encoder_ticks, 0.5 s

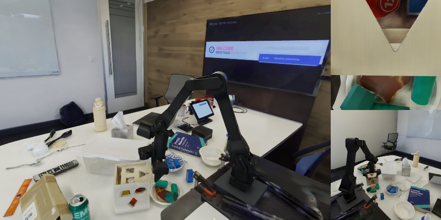R joints 24 115 56 -25 -6 -33, 301 156 129, 7 15 -99, 85 -53 -2, 86. Camera -179 566 636, 68 -65 -33, -68 -73 4
2326,3355,2690,1767,1981,1669,86

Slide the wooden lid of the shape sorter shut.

2335,3371,2715,1761,1975,1681,86
